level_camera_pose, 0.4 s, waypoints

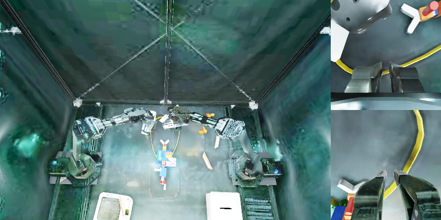R 82 1195 444, 3 99 -17, 98 1 21, 8. L -50 1185 455, 18 98 -4, -30 1 -95, 10. Camera 1231, 2 90 44, 100 -2 0
R520799361503599483598501521008 L487796364518598496470501405010

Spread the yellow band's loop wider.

R523804360503598483598500521007 L486803363516599495470500405010
